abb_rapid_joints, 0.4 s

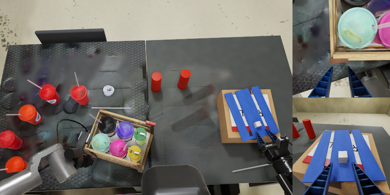R joints 26 -54 -17 -83 30 -35 -12, 351 -512 158, 91 19 -36, 21 -98 0, 43. L joints -17 101 -34 -140 67 53 50, 262 303 167, 24 -8 -97, -31 -95 0, 31. Camera 67 30 1308, 38 -1 -92, -3 -100 -1
T_ROB_R: MoveAbsJ [26.3,-54.1,-16.6,-82.9,29.8,-34.9,-11.7], vmax, fine, tool0;
T_ROB_R: g_MoveTo 42.8;
T_ROB_L: MoveAbsJ [-16.7,101.4,-33.9,-139.6,67.4,52.6,50.3], vmax, fine, tool0;
T_ROB_L: g_MoveTo 30.8;

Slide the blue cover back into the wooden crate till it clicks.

T_ROB_R: MoveAbsJ [18.5,-54.8,-11.7,-78.3,31.2,-33.1,-11.0], vmax, fine, tool0;
T_ROB_R: g_MoveTo 43.6;
T_ROB_L: MoveAbsJ [-16.7,101.4,-33.9,-139.7,67.4,52.6,50.3], vmax, fine, tool0;
T_ROB_L: g_MoveTo 32.0;
